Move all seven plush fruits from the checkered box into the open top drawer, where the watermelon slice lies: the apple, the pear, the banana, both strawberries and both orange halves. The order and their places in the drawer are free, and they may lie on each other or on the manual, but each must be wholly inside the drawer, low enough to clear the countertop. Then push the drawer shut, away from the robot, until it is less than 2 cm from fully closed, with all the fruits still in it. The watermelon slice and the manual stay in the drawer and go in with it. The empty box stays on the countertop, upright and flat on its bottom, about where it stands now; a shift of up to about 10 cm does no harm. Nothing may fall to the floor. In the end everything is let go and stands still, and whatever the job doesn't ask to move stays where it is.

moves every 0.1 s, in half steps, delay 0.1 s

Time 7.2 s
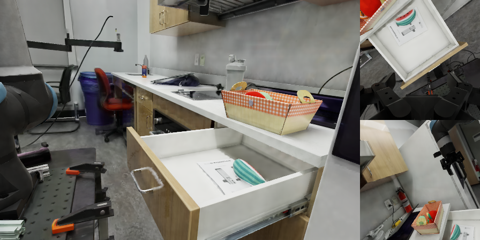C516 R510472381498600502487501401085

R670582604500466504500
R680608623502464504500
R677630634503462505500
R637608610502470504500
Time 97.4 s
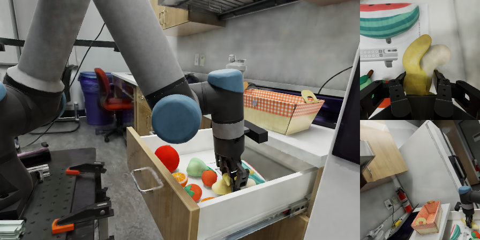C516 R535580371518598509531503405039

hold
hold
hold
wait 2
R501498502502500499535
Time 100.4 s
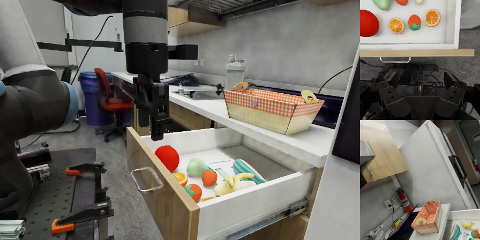C516 R483534346504600502546500411075

R495500498
R497500499
hold
hold
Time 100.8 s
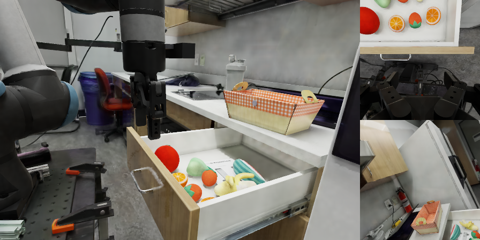C516 R482534345503600502547500412075

hold
hold
R501514502500500500460
R501524502500500500460
R501536502500500500460
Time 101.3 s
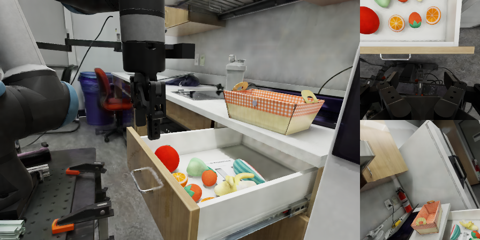C516 R482534345503600502547500412075

R500544500
R500548500500500500460
R502550499500500500460
R502550499500500500465
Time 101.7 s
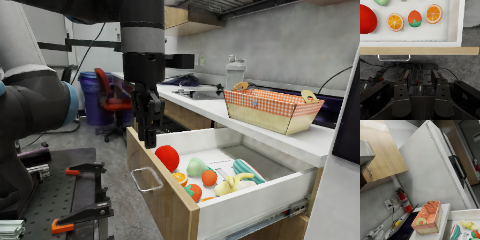C516 R482539345503600502547500412035

R502550499500500500466
R500540500500500500479
R500540500500500500493
R501540502
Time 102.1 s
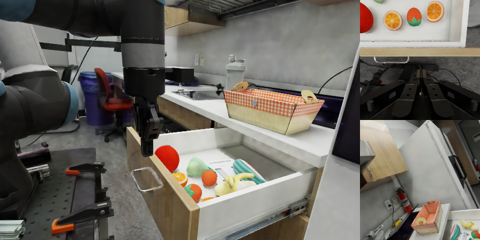C516 R482544345503600502547500412001

R501544502
R503546501
R503548501
R502548499
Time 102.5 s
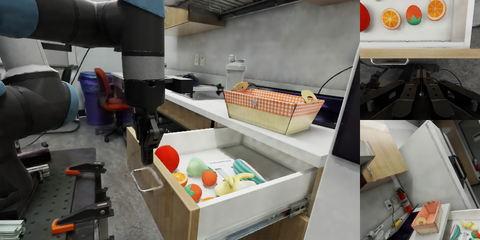C516 R482549345503600502547500412001

R500550500
R500550500
R500540500
R503540501
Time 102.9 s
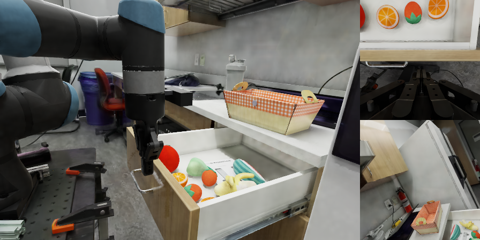C516 R482555345503600502547500412001

R505540502
R506542503
R509546504
R507542505
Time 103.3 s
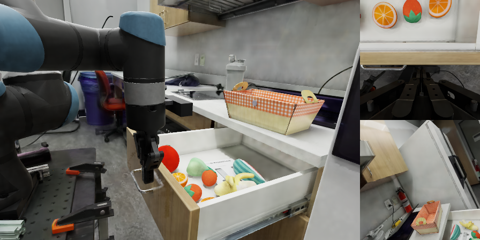C516 R482560346503600502547500412001

R510534506
R513524507
R515516508
R518510508
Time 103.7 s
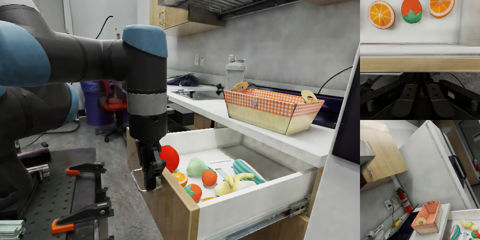C516 R483564346503600502547500412001

R521506509
R521504509
R526502511
R530502513
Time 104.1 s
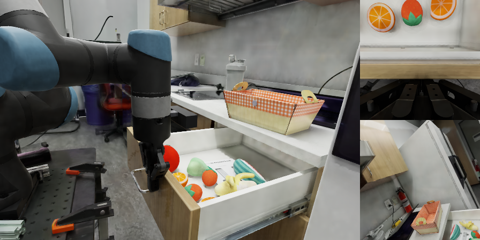C516 R485566347503600502547500412001

R536500517501500497499
R543500520502500495499
R546498523503500494499
R549498524502500492499
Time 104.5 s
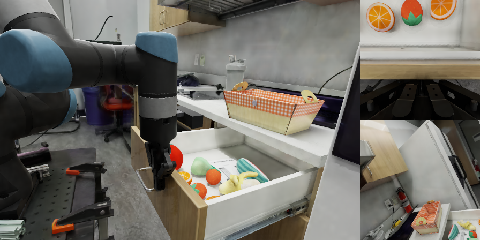C516 R489566349503600502547500412001

R549498524504500491499
R550498525504500491499
R543498520503500494499
R543498520505500493499
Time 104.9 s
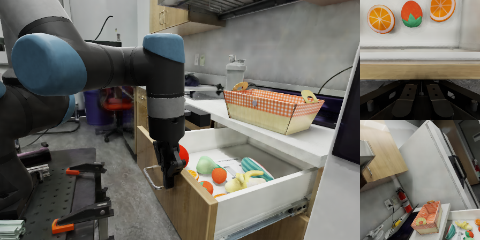C516 R494566352506600503547500411001

R543498520504500491499
R545496521506500490499
R549496524507500487499
R550496525507500487499
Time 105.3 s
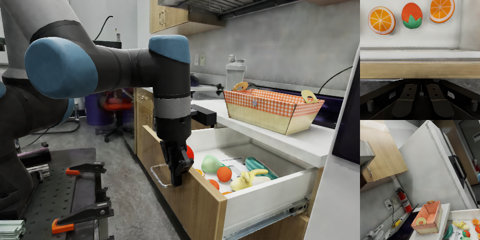C516 R498566354509599505546500411001

R552496524507500487499
R553496526509500486499
R553496526508500485499
R543496520507500487499
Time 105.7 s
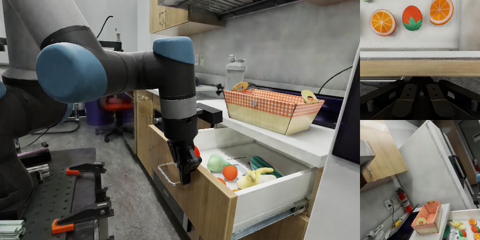C516 R503566357514599507546500411001

R543496520507500487499
R543496520507500487499
R546496523507500487499
R549496524506500486499
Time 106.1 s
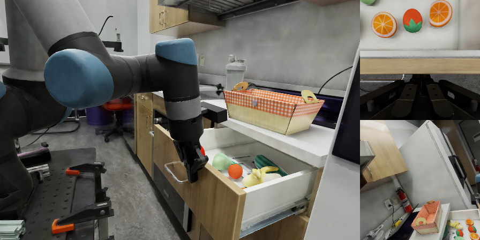C516 R508566359518598510546500411001

R552496524508500485499
R553496526508500485499
R553496526508500485499
R553494526508500485499
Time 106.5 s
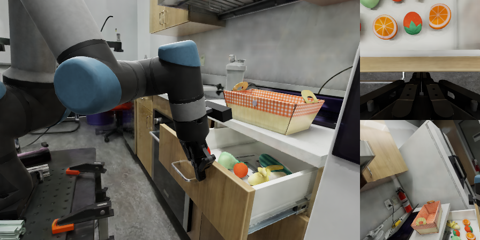C516 R513566362523596512546500411001

R543494520507500487499
R543494520507500487499
R544496522507500487499
R546496523508498485499
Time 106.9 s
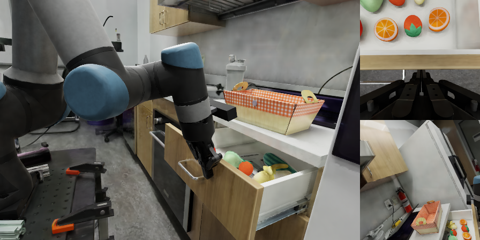C516 R518566365528595515546500411001

R549496524508498485499
R552494524509498484499
R552494524509500484499
R553494526508500482499
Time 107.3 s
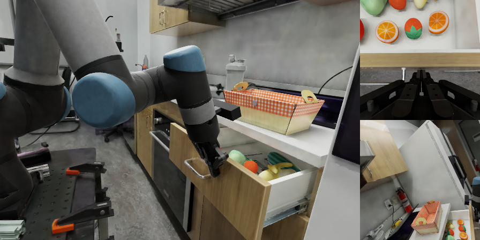C516 R523566367533593518546500411001

R553494526508500482499
R544494522506500486499
R543494520507500487499
R543496520507500487499
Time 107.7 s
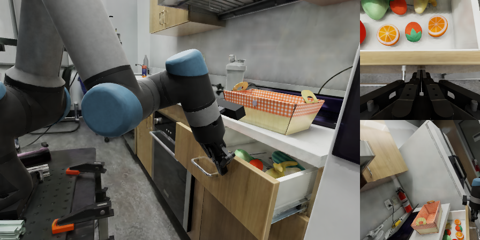C516 R528566370539590520546500411001

R546496523509500486499
R549496524508500485499
R550494525508500485499
R552494524508500485499
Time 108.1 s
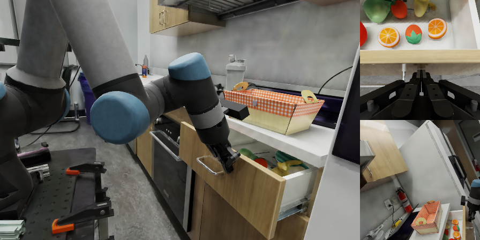C516 R533566373544587523546500411001

R552494524508498485499
R553494526509498484499
R543496520507498487499
R541496521507500487499
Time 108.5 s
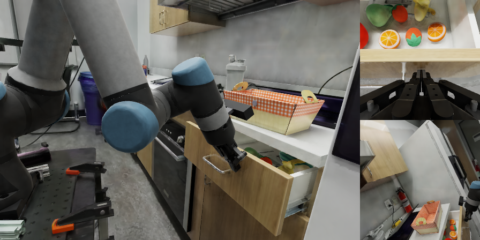C516 R538566375548584525546500411001

R541496521506500486499
R545494524508500485499
R547494524508500485499
R550494525508500485499
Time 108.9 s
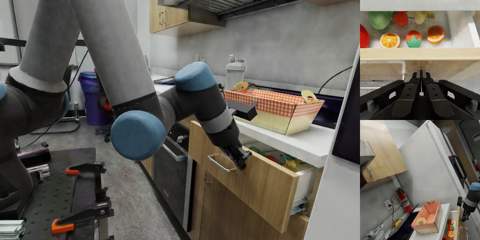C516 R543566377553581527546500411001

R550494525508500485499
R550494525508500485499
R550494525508498485499
R541496521507498487499
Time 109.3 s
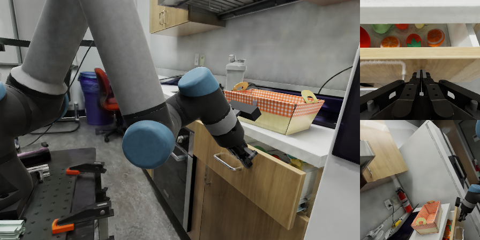C516 R548566380557577529546500411001

R540496519506498490499
R537496519504500491499
R535496518503500494499
R535496518
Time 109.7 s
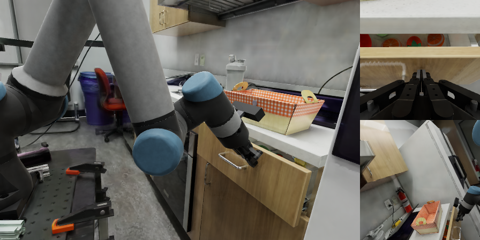C516 R552566382560574531546500411001

R532496517
R531496515
R528496514
R525496514
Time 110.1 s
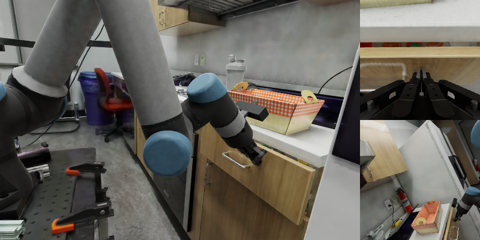C516 R556565384561573532546500411001

R525498512501500497499
R522498511
R519498510
R518498508
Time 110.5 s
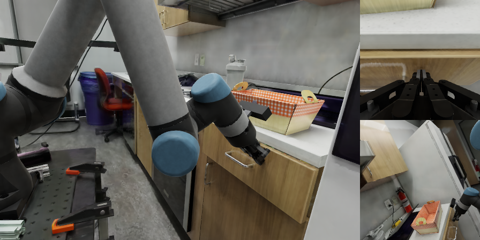C516 R558565386561572532546500411001

R515498508
R514498506
R514498506
R513498507
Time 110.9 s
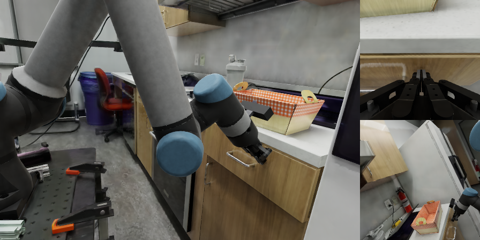C516 R560565386562572532546500411001

R512498505501498497499
R512498505
R512498505
R512498505
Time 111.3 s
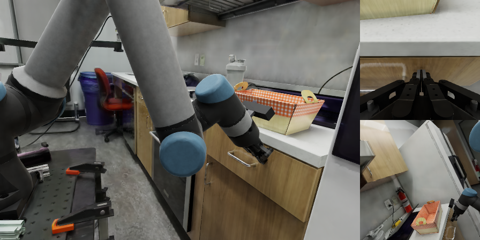C516 R561565387562572532546500411001

R512498505
R512498505
R512498505
R512498505
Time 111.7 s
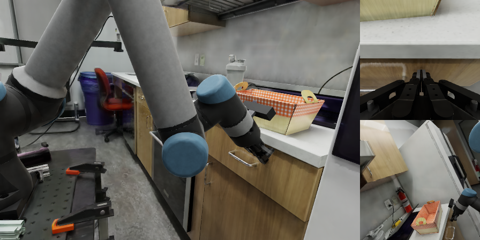C516 R562565387562571532547500412001

R512498505
R509498504
R508498502
R505498502
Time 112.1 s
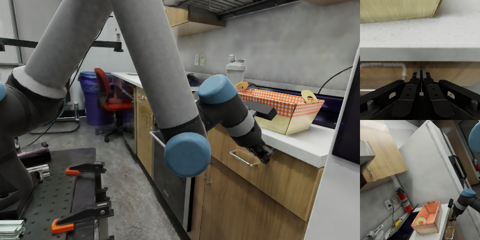C516 R563565388562571533547500412001

R505498502
R505498502
hold
hold
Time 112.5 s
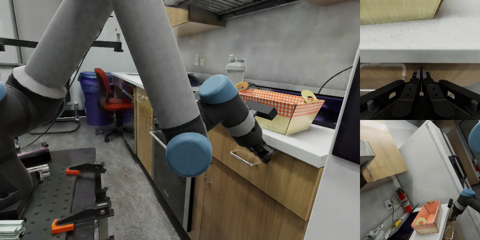C516 R563565388562571533547500412001

hold
hold
hold
R486484494502500499540
